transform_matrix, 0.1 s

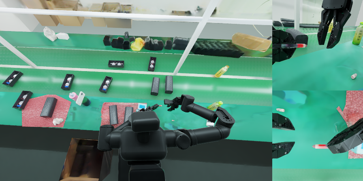R 336 -307 114, 1 18 -98, 100 -1 0, 32. L 359 -189 120, 54 -76 -36, -34 20 -92, 11. Camera -43 37 1244, 46 0 -89, 0 -100 0
right matrix: 0.013 1.000 0.006 0.336 0.983 -0.013 0.183 -0.307 0.183 0.003 -0.983 0.114; gripper: 0.032
left matrix: -0.771 -0.337 0.541 0.359 -0.620 0.200 -0.759 -0.189 0.148 -0.920 -0.363 0.120; gripper: 0.011

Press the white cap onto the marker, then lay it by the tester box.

right matrix: 0.028 1.000 0.002 0.319 0.984 -0.027 0.175 -0.317 0.175 -0.003 -0.985 0.106; gripper: 0.033
left matrix: -0.770 -0.336 0.542 0.359 -0.620 0.197 -0.759 -0.189 0.148 -0.921 -0.361 0.120; gripper: 0.000
